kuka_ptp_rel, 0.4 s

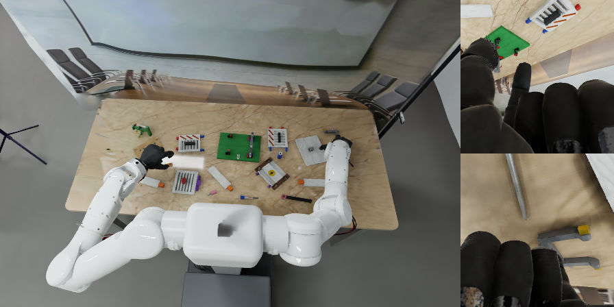R joints -58 -54 71 -47 -58 13 27, 549 -528 31, 21 30 -93, -59 80 13, 95, tips -39 -88 196, -31 -211 195, -3 -130 114, 11 -124 105, 25 -126 96. L joints 142 -34 -126 -129 38 -19 -8, 351 269 239, 7 -44 -89, 97 -18 17, 30, tips -19 136 202, -15 166 189, -25 138 99, -4 131 97, 12 130 94. Camera -166 -34 1308, 47 3 -88, 5 -100 -1

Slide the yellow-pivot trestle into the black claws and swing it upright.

R: PTP_REL {A1 0.67, A2 -0.93, A3 -0.27, A4 2.53, A5 -0.22, A6 -0.55, A7 -1.66}
R: GRIP(97.0)
L: GRIP(28.4)
